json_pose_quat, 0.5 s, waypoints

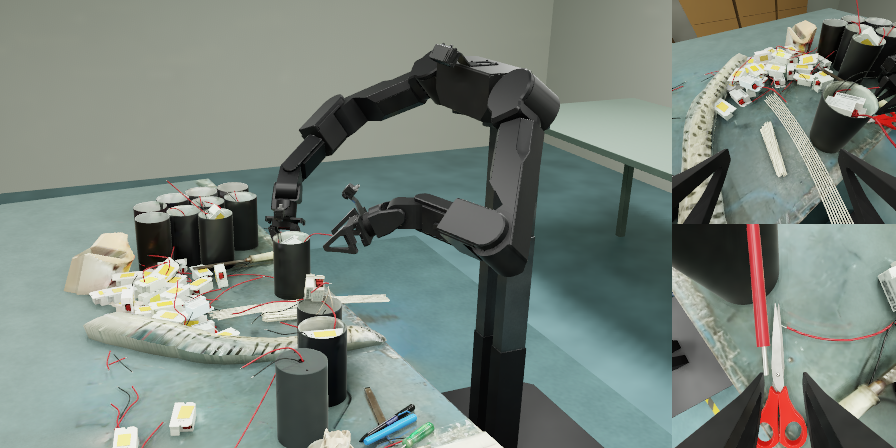R 445 -230 61, 22 40 -89, 89 -46 1, 33. L 405 71 201, 78 -45 -44, -50 -87 -1, 98. Camera 965 1698 866, -31 -89 -34, -94 33 0
{"right": {"position": [0.445, -0.230, 0.061], "rotation": [0.118, -0.830, -0.507, -0.203], "gripper": 0.033}, "left": {"position": [0.405, 0.071, 0.201], "rotation": [0.134, 0.819, -0.220, 0.513], "gripper": 0.098}}

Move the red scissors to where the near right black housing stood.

{"right": {"position": [0.437, -0.228, 0.009], "rotation": [0.122, -0.825, -0.515, -0.197], "gripper": 0.034}, "left": {"gripper": 0.100}}
